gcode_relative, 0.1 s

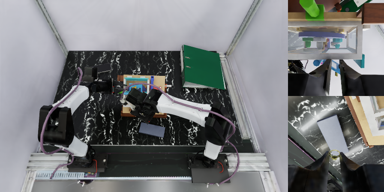R 183 5 131, 20 20 -96, 85 -52 7, 20. L 345 125 181, 37 -73 -58, 82 -3 57, 16. Camera -178 10 968, 51 1 -86, 0 -100 -1

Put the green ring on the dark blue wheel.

T1 G91 G1 X6.3 Y5.8 Z5.9 A1.4 B-1.5 C-3.4 S14.1
T2 G91 G1 X0.0 Y0.0 Z0.0 A0.0 B0.0 C0.0 S15.8
